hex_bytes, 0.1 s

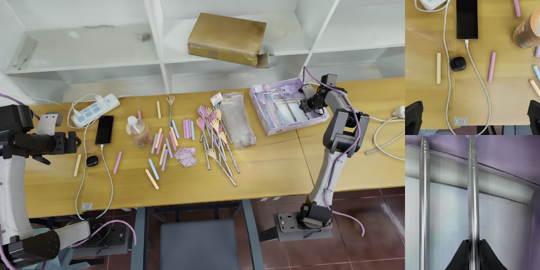R 483 932 653, -14 90 40, 94 0 33, 8. L -479 661 327, -3 89 46, 100 0 6, 90. Camera 974, -2 88 47, 100 2 0

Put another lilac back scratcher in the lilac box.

7E780081D800800800FFF800800800800800800000
